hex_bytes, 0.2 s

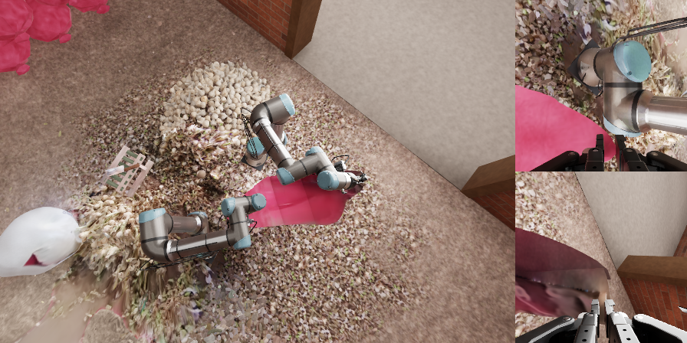R 482 1202 268, 70 69 15, 68 -72 15, 9. L -159 1420 130, -54 83 -12, -82 -55 -17, 16. Camera 1927, 0 97 25, 100 0 0

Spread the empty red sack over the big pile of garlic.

7E57D37C57FA7DA818FF77AA83B81E8047E781FFF7
